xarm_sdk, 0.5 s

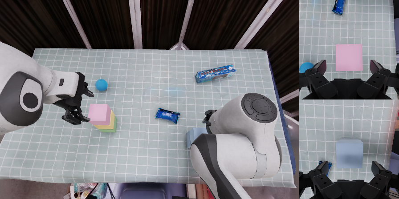R 364 -228 197, 0 0 -100, -100 -8 0, 85. L 408 214 265, 1 -33 -94, -100 -7 1, 85. Camera 236 -17 842, 36 3 -93, 9 -100 1
right.set_servo_cartesian([364.1, -228.1, 196.6, -179.8, -0.2, -85.5])
right.set_gripper_position(850)
left.set_servo_cartesian([408.5, 213.6, 264.6, 179.5, -19.2, -86.1])
left.set_gripper_position(850)

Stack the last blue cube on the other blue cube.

right.set_servo_cartesian([365.1, -228.5, 194.8, -180.0, -0.3, -85.4])
left.set_servo_cartesian([408.5, 213.5, 264.6, 179.5, -19.2, -86.0])
